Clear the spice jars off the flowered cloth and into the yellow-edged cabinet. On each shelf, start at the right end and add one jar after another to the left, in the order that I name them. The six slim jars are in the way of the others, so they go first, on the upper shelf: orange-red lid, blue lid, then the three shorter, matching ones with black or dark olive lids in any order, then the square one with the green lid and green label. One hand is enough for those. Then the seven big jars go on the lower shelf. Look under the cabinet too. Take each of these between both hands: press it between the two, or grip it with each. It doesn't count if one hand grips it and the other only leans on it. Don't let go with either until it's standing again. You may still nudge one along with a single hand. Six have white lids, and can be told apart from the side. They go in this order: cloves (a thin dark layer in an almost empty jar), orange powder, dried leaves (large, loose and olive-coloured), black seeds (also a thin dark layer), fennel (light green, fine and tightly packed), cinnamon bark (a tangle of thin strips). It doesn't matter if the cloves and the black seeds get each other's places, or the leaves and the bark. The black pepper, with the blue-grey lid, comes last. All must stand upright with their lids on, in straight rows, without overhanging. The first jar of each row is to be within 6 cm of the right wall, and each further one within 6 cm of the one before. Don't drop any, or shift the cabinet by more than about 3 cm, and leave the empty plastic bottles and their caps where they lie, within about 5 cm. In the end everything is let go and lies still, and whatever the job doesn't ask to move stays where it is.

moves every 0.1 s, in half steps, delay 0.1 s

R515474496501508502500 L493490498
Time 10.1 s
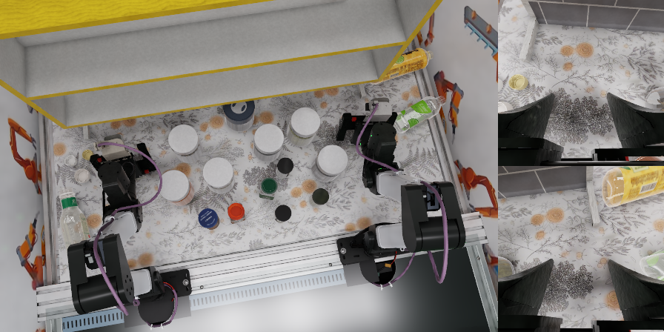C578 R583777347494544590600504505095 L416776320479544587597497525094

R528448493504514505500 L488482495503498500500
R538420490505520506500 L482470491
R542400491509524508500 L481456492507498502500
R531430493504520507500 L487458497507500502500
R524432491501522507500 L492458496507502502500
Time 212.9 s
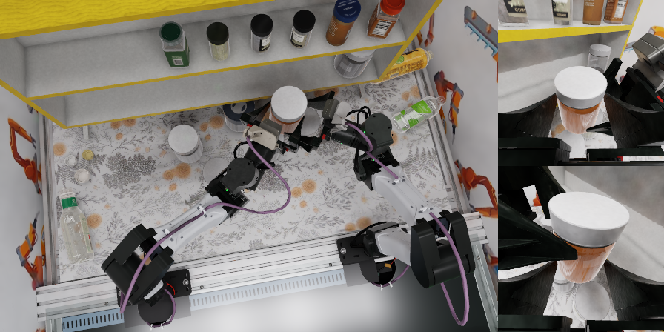C578 R528730331406500534534489593080 L525716331546483587587492452082

R527474504509500508490 L533474512506506495490
R522476505509500508490 L529476510505506496490
R519478505509498508490 L526478510505504496490
R519480505508498506490 L526482510503504495490
R519482505509498505490 L526482510503504495490
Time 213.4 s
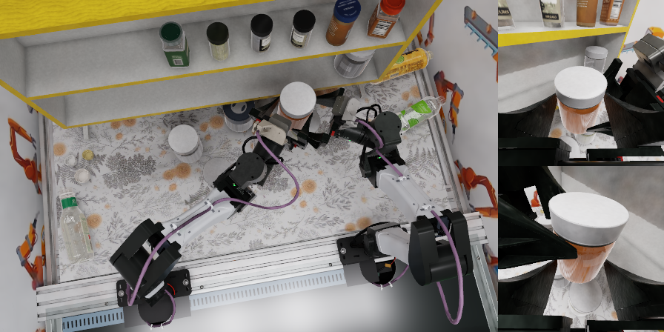C578 R533730333406499535535489593080 L530715333547483586587492451082

R517480502509500505490 L524482507503504495490
R510480500509498505490 L517480504503504495490
R506478498509498505490 L513480503503504495490
R505478496509498505490 L511480501503504495490
R505478496509498505490 L511480501503504495490
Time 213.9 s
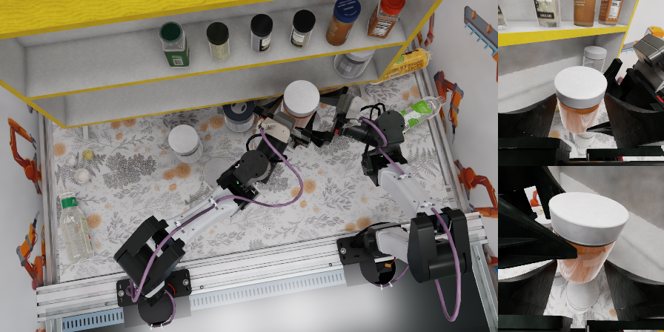C578 R535730334406498535535489593080 L532716334548484586587492451082

R505478496509498505490 L511480501503504495490
R503480497508498504490 L510482502503504495490
R501486494507498502490 L507486499
R498490494506498501490 L506492501
R496492495 L504494499
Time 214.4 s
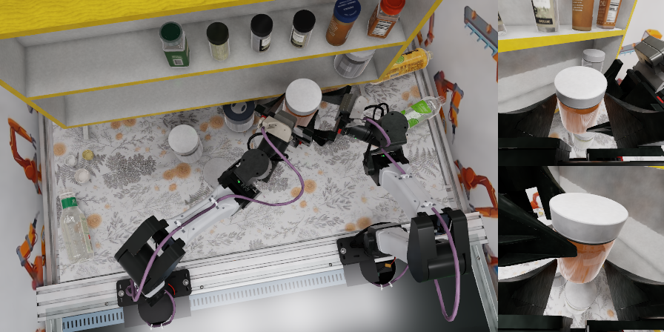C578 R536728334407496535536488593080 L533714334548482586586492450082

R496494495 L503494500
R497494497 L503494500
R497494497 L502494499
R497494497 L502494499
R497494497 L502496499
R497494497 L502496499
R497494497 L502496499
R497494497 L502496499
R497494497 L502496499
R497494497 L502496499
R494498521 L498498523
R490502544 L493502545
R485510564 L491510564
R480516576 L488518574
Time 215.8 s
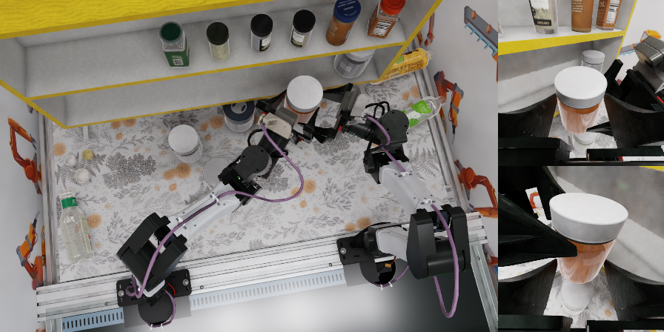C578 R536728338407496537537487592080 L533714338550481585585492448082

R478522577 L488522574
R479520572 L489520569
R482512551504496502490 L491512549
R483510542503496500490 L489512540
R484510537503494500490 L488510539
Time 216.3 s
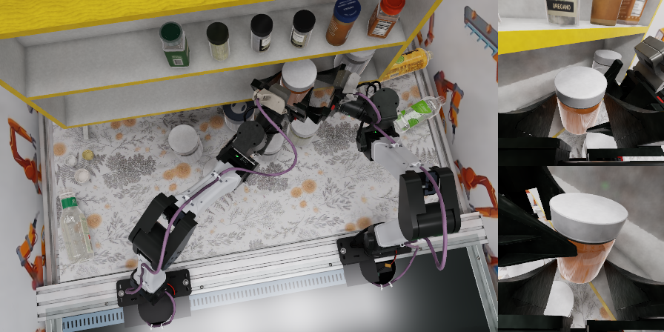C578 R535733351408496538538488592080 L531719351550481584585491448082

R483510540503494500490 L488512539
R484516534502494499490 L491516533
R487520521500494497490 L491520523495496504490
R487522513499494496490 L491522515494496505490
R488524507498494494490 L492526509492496506490
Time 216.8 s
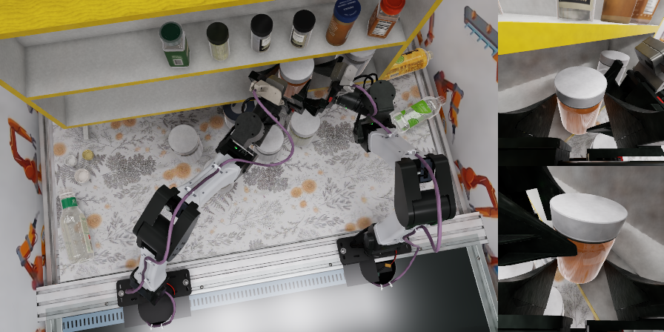C578 R534734356408496538538487592080 L530720356550480584585491447082

R488530507498494491490 L494530508491496508490
R488536507497494490490 L494536508489496509490
R488538507497494490490 L494538508489494509490
R487538506495494491490 L494538508489494509490
R488538505494494492490 L494538508489494509490
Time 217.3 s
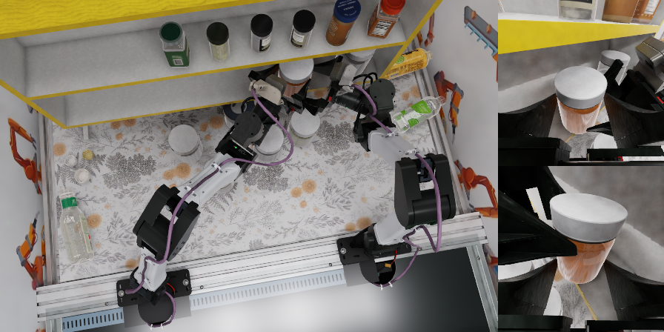C578 R534735357407497538538486591080 L530720357550480584584491447082

R488538505494494492490 L494538508489494509490
R488538505494494492490 L494538508489494509490
R488538505494494492490 L494538508489494509490
R488538505494494492490 L495538507489496509490
R490538503492496494490 L495538507489496509490
R492538499491498495490 L498536504489496509490
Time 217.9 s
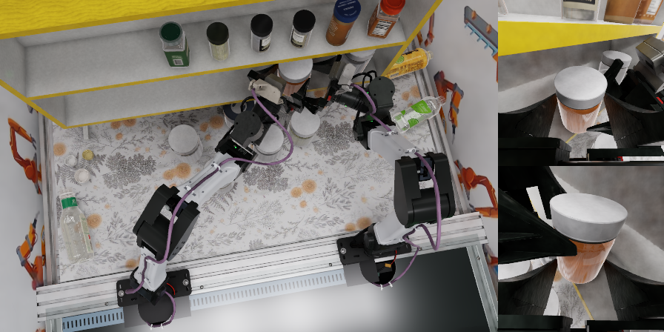C578 R533734358407497536536484592080 L529720357550480585585491448082

R495538497491498495490 L501536502489498509490
R495538497489498496490 L501536502489498509490
R495538497489498496490 L501536502489498509490
R495520497491498502490 L500518500495498504490
R496500495494498508490 L500502500500498500490
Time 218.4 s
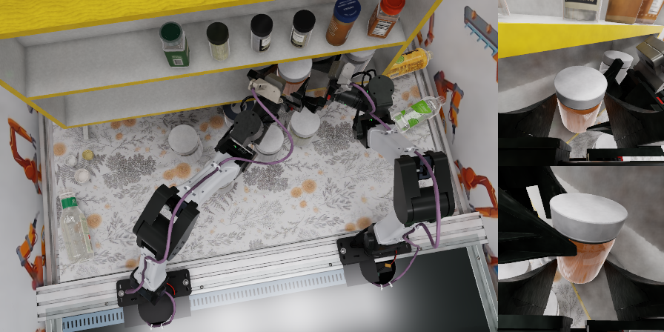C578 R533734358407497536536483592080 L529720358549481585585491448082

R496502495494498508490 L500500500500498500514
R495502494494498505490 L500498500500498500511
R496502495494500505490 L487498475500498500508
R506502501491504505490 L468484449
R508502504491506505490 L452480423
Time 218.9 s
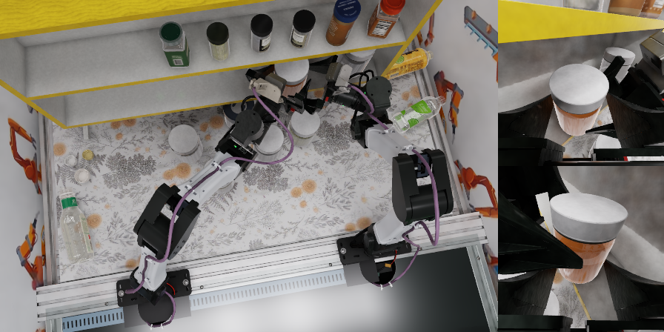C578 R531734357405496532532482593080 L529723357549483585585490449092

R509502505489506506490 L444470406
R511504507489508506490 L444450404510500497500
R511502507491508505490 L456438425513500494500
R511502507494516502490 L453428427516498492500
R511500507497526503490 L445422426518498490500
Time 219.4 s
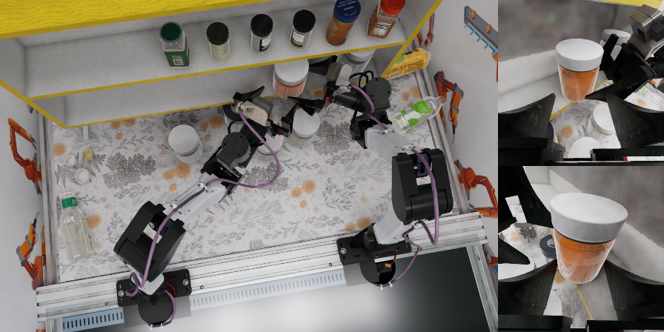C578 R531735356405495532532485594080 L521728344550490586585490449092

R511500507498534501490 L435422414518498490500
R509500508498532501490 L447416432520496489500
R510498510499540498490 L464422457520496489500
R512498511500548497490 L477436475518496490500
R516498513500556497490 L479454481515496493500
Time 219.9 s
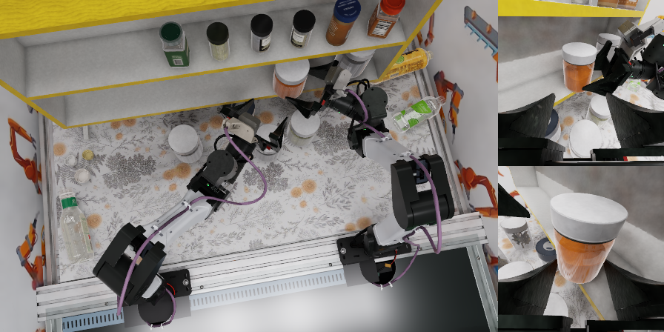C578 R530735355411494545546488588080 L515723334551488585585490448092

R520498515502560496490 L479454484515496493500
R526498520501564494490 L479452484515496493500
R533498522501566494490 L479450484515496493500
R537498524501568494490 L480450485515496493500
R543498524501568494490 L487454490513496494500
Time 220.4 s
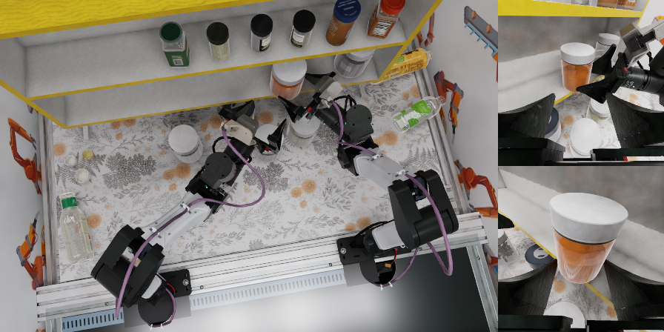C578 R528735355427494568568489572080 L514722332551487585585490448092

R549498525501570494490 L492474496510496497500
R554498525499572493490 L497496500
R560500526499572493490 L498510501
R563500526498572494490 L500512503
R567500528498574494490 L501510502
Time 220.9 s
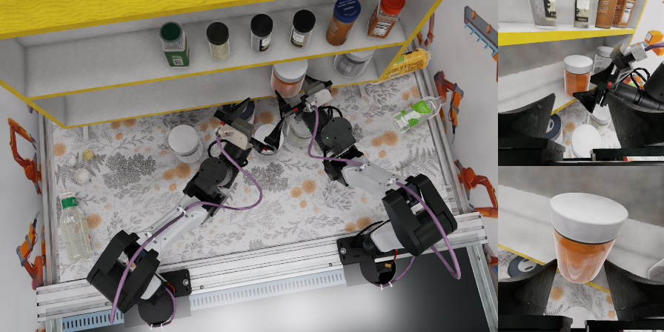C578 R529735356452494587587489547080 L512716331549480585585491449092

R567500531496574493490 L501510502
R568500535496574493490 L501510502
R566500536496572493490 L501508502
R572500537496570493490 L501508502
R571500533496564493490 L501508502
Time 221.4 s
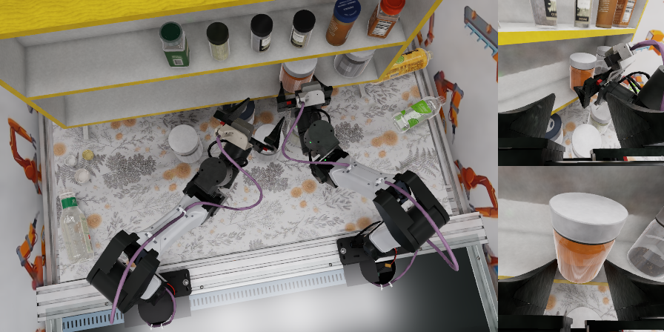C578 R534735359484494599598489515080 L512716331549480585585491449092

R567500528496556493490 L501508502
R559500521496544493490 L501508502
R551500518496534493490 L501508502
R545500517495526491490 L501508502
R542500517495522491490 L501508502
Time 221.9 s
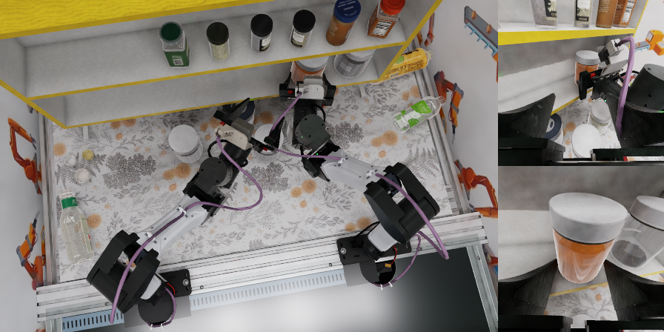C578 R540735363507494600599490493080 L512716331549480585585491449092

R542500520495522491490 L501508502
R541500518496520493490 L501508502
R534500516496518493490 L501508502
R529500513496514493490 L501508502
R526500512496512493490 L503506500
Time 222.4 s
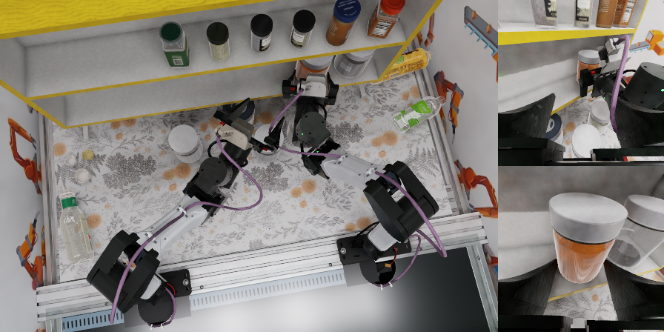C578 R543735364512494599599490488080 L512716331549480585585491449092

R526500512496512493490 L501506502
R526500512496512493490 L501506502
R522500511496510493490 L503504500
R512500505496506493490
R503500500498502494490
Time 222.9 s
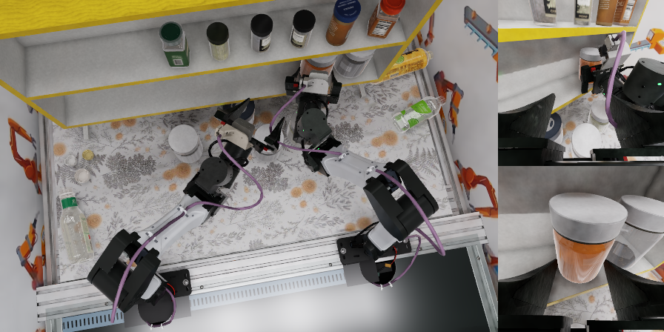C578 R546735365517495598598488483080 L512717332549481585586492449092

hold
hold
hold
hold
R499504498499500498514
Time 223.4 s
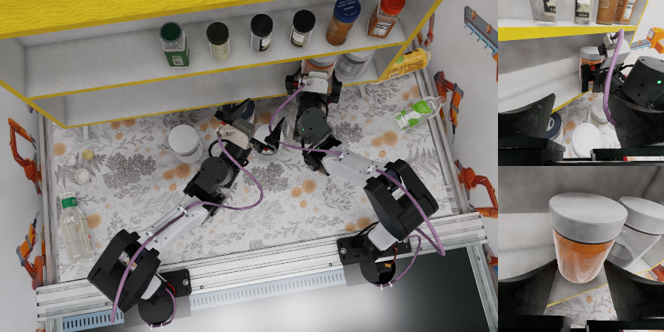C578 R547735365517495598597486482080 L512717332549481585586492449092

R500508497499500498512
R495504475500500500509
R491506451
R488502429 L497498500
R486498411500494503500 L496498498500502500500
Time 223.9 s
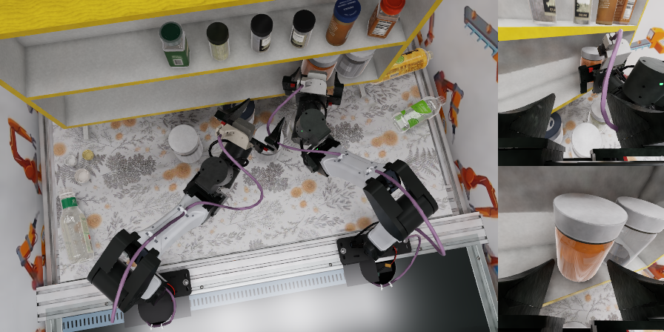C578 R546735363519495598597484480091 L513717332549481585586492449092

R488482406502494506500 L482500494500506503500
R489476405505492509500 L470504489501510504500
R484480415503488510500 L446506475502520506500
R483488423503482510500 L424494464505528506500
R486494439502482509500 L429474460508530504500
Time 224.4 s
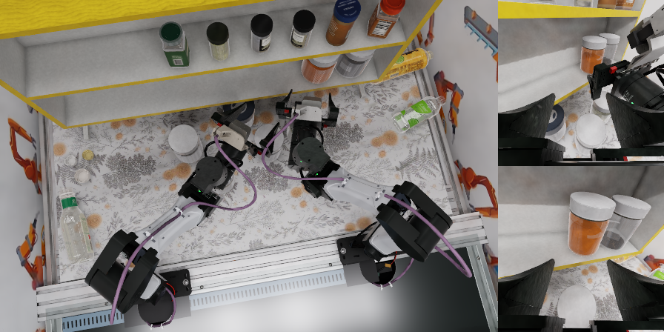C578 R541731347513494599598487486091 L508724330553487584584494446092

R479502440500478510500 L438468447511534504500
R468506439500474513500 L446480438511540507500
R463510440500474513500 L449494438508538509500
R457514435500470513500 L450496435508536509500
R450518430500466516500 L457496429509538511500
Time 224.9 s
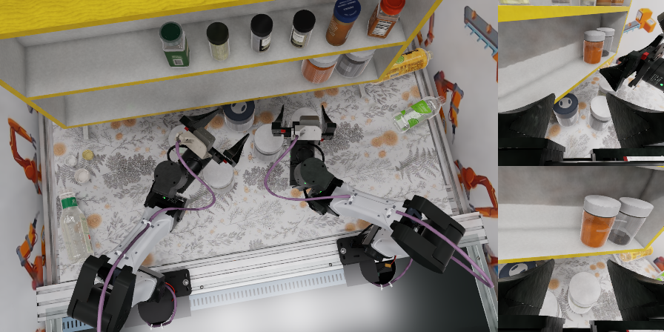C578 R535729337501492600599490498091 L492723324565487575576499434092

R444518422500462518500 L455498423510538512500
R441512422501462520500 L458498423510536512500
R440510420499462521500 L465500423510534512500
R440510420498460520500 L471504423510532512500
R456508437498468517500 L480502438509524511500
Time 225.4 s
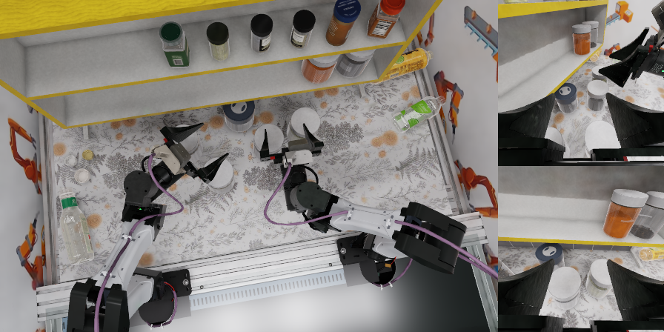C578 R523732323482492598598495518091 L482725314577489563564504423092

R461508436497468515500 L479506440509522511500
R456510430497466515500 L476510439507520512500
R446512415496460517500 L467514434507518512500
R459512431496466514500 L477510447506516511500
R461516431496466514500 L480518447506516511500
